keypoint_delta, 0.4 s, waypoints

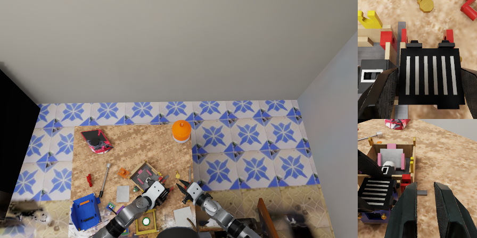R 19 1040 211, -74 25 63, 65 1 76, 14. L -58 1090 188, 45 75 49, 73 0 -68, 54. Camera 1146, 1 90 44, 100 -2 0

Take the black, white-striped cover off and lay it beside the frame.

R500500500503500503497500497 L507489508456517511516517456
